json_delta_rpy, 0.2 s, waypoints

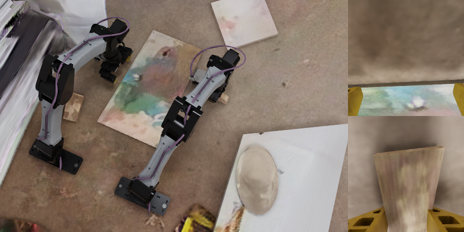R 474 -266 16, 1 1 -100, 100 -10 1, 36. L 406 108 39, -1 -14 -99, 100 -7 0, 94. Camera -55 -325 1353, 27 12 -96, 41 -91 0

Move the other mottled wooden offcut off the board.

{"right": {"position": {"x": 0.2, "y": -2.7, "z": 0.8}, "rotation": {"roll": -0.4, "pitch": -0.1, "yaw": -0.7}, "grip": 0.00}, "left": {"position": {"x": -1.4, "y": 1.6, "z": -0.9}, "rotation": {"roll": 0.0, "pitch": 0.3, "yaw": 0.1}, "grip": 1.00}}
